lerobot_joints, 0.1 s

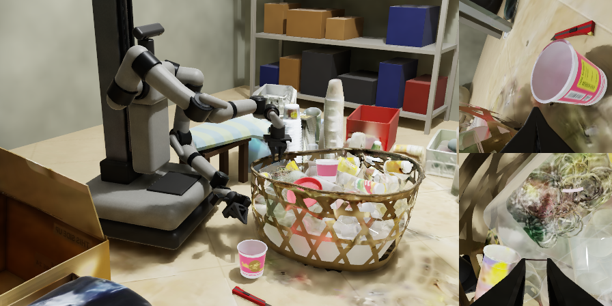R joints -54 -5 -67 -76 -34 43 -86, 459 131 302, -1 -1 -100, 91 42 -2, 20. L joints 20 7 -29 -92 -75 -17 -11, 415 -131 150, 62 -72 -31, -55 -12 -83, 0. Camera 907 -1659 996, -32 88 -34, 94 34 0
{"right_j1.pos": -53.9, "right_j2.pos": -4.7, "right_j3.pos": -66.7, "right_j4.pos": -75.8, "right_j5.pos": -33.9, "right_j6.pos": 42.7, "right_j7.pos": -85.7, "right_grip.pos": 22, "left_j1.pos": 19.8, "left_j2.pos": 6.8, "left_j3.pos": -28.6, "left_j4.pos": -92.4, "left_j5.pos": -74.6, "left_j6.pos": -17.0, "left_j7.pos": -10.6, "left_grip.pos": 0}

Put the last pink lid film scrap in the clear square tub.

{"right_j1.pos": -50.2, "right_j2.pos": -12.3, "right_j3.pos": -66.1, "right_j4.pos": -66.1, "right_j5.pos": -36.8, "right_j6.pos": 39.8, "right_j7.pos": -82.5, "right_grip.pos": 20, "left_j1.pos": 19.8, "left_j2.pos": 6.8, "left_j3.pos": -28.6, "left_j4.pos": -92.4, "left_j5.pos": -74.6, "left_j6.pos": -17.0, "left_j7.pos": -10.6, "left_grip.pos": 0}
